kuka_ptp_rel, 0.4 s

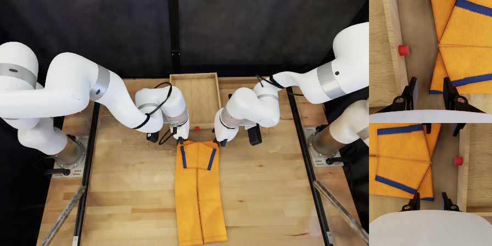R joints 28 5 -30 42 6 27 171, 31 -75 73, 0 18 -98, 100 0 0, 37. L joints 10 10 -3 48 -3 28 194, 51 55 60, -1 -16 -99, -100 9 0, 37. Camera -327 70 964, 43 -2 -90, -4 -100 0

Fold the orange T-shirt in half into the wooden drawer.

R: GRIP(37.5)
L: PTP_REL {A1 -0.13, A2 -0.46, A3 -0.24, A4 -0.85, A5 -0.15, A6 -0.80, A7 0.22}
L: GRIP(37.0)
